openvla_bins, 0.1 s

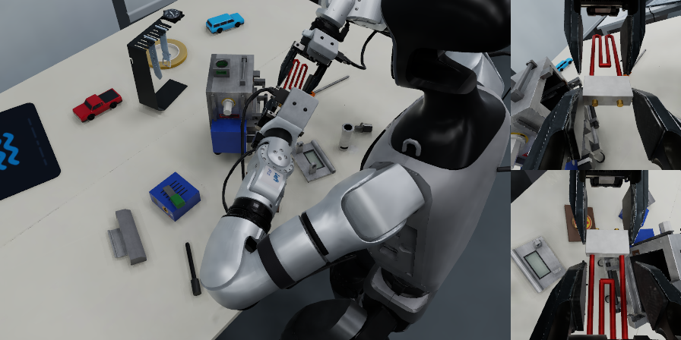R 67 -151 801, -48 85 20, -87 -45 -19, 42. L 55 -117 786, 19 -65 73, 88 45 17, 40. Camera 711, 0 -61 -79

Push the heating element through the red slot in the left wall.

130 124 127 128 128 128 135 128 128 128 128 128 128 0
